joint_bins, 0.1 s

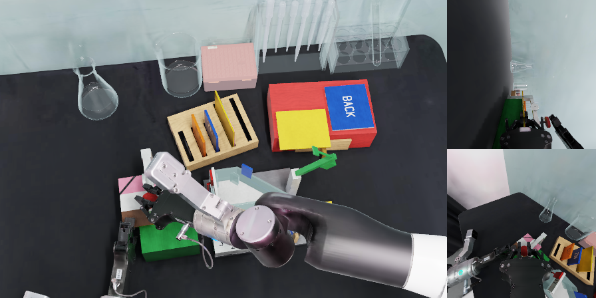R joints 61 26 -83 -100 70 27 -20, 439 150 167, 47 73 -50, 84 -54 0, 17. L joints 18 23 22 -93 -109 -12 -27, 421 194 68, 99 -14 0, 0 0 100, 4. Camera 96 35 1084, 42 -2 -91, -4 -100 0

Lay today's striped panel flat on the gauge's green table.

128 128 128 128 128 128 128 56 128 128 128 128 128 128 128 0
